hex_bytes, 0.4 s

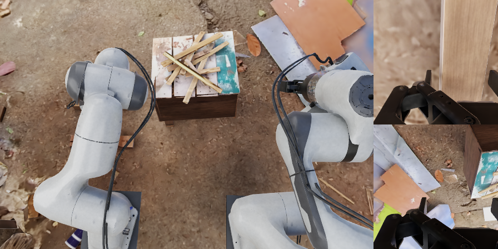R 313 763 369, 2 88 48, -100 0 5, 88. L -406 1358 566, -3 100 0, 1 0 -100, 78. Camera 1402, 0 95 32, 100 1 0

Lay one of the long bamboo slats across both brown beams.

80080080A8008008000137F77F13CD8137F28751C6
